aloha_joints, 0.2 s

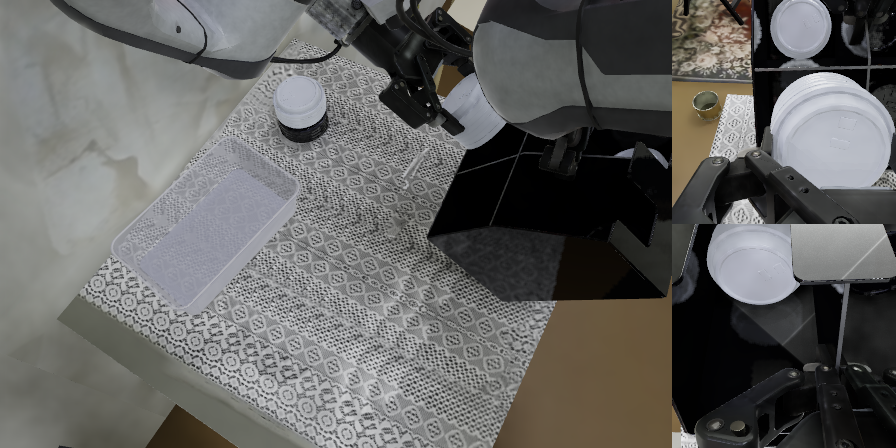R joints 7 -5 14 -137 -9 125 -45, 427 -169 198, -7 -18 -98, -94 34 1, 4. L joints -11 23 -8 -112 -61 116 -53, 507 -64 197, -27 -78 -57, -95 32 1, 77. Camera 72 -9 713, 45 14 -88, 15 -99 -8
[-0.194, 0.409, -0.146, -1.946, -1.067, 2.030, -0.929, 0.88, 0.125, -0.084, 0.247, -2.388, -0.158, 2.179, -0.777, 0.05]

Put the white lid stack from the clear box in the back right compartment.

[-0.207, 0.411, -0.139, -1.948, -1.053, 2.070, -0.961, 0.42, 0.125, -0.084, 0.247, -2.388, -0.158, 2.179, -0.777, 0.00]
